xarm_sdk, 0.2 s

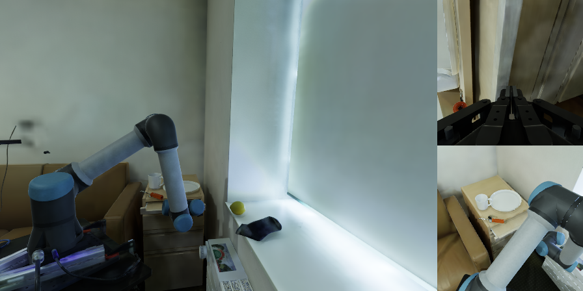R 613 68 149, 34 82 -46, -18 -42 -89, 1. Camera -204 -851 713, 78 61 -13, 61 -79 1
arm.set_servo_cartesian([613.4, 67.5, 148.7, -117.3, 0.4, -22.8])
arm.set_gripper_position(13)

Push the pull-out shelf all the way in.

arm.set_servo_cartesian([625.7, 81.7, 149.5, -117.2, 0.2, -22.6])
arm.set_gripper_position(3)
